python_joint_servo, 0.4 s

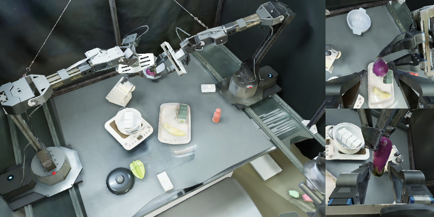R joints -17 -17 34 1 19 147, 116 -47 241, 22 77 -60, 90 8 43, 25. L joints 9 1 2 12 50 -60, 103 -9 265, 24 -58 -78, -51 -76 40, 49. Camera -617 302 1005, 55 -29 -78, -46 -89 0
right.servo_j([-0.290, -0.302, 0.590, 0.024, 0.326, 2.563])
right.gripper.move(0.025)
left.servo_j([0.152, 0.009, 0.028, 0.214, 0.876, -1.042])
left.gripper.move(0.049)

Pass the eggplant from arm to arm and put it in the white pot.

right.gripper.move(0.000)
left.servo_j([0.162, 0.032, 0.020, 0.223, 0.847, -1.044])
left.gripper.move(0.048)
